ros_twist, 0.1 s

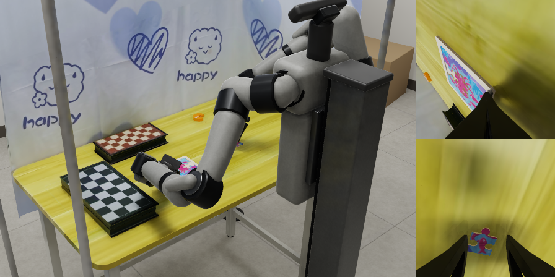R 417 -109 32, 0 1 -100, 97 24 1, 38. L 371 184 13, 36 -67 -66, -9 67 -73, 0. Camera -818 1024 969, 67 -55 -49, -64 -77 0

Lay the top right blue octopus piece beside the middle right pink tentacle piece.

right_twist: {linear: {x: 0.002, y: 0.118, z: 0.002}, angular: {x: 0.04, y: 0.04, z: 1.24}}
right_gripper: {position: 0.039}
left_twist: {linear: {x: 0.000, y: 0.000, z: 0.004}, angular: {x: 0.00, y: 0.00, z: 0.00}}
left_gripper: {position: 0.000}
